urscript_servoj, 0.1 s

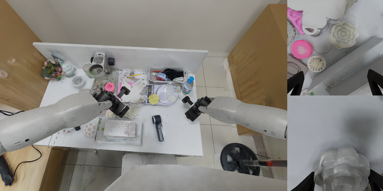R joints -42 -49 95 83 -65 -44 -7, 424 -260 28, 5 4 -100, 67 -74 0, 74. L joints 33 58 -75 -109 74 51 -23, 414 193 184, 18 -15 -97, -64 -77 0, 89. Torso joints -88. Base. Head 0 66. Camera 160 60 935, 40 0 -92, 1 -100 1
servoj([-0.7275, -0.8581, 1.6513, 1.4475, -1.1297, -0.7609, -0.1159]) # right
rq_move(45) # right
servoj([0.5719, 1.0170, -1.3136, -1.9088, 1.2849, 0.8931, -0.4053]) # left
rq_move(2) # left
set_torso([-0.088])
set_base([0.000, 0.000, 0.0000])
set_head([0.0000, 1.1568])

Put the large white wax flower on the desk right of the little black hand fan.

servoj([-0.7275, -0.8576, 1.6503, 1.4464, -1.1296, -0.7553, -0.1106]) # right
rq_move(1) # right
set_base([0.000, 0.000, 0.0002])
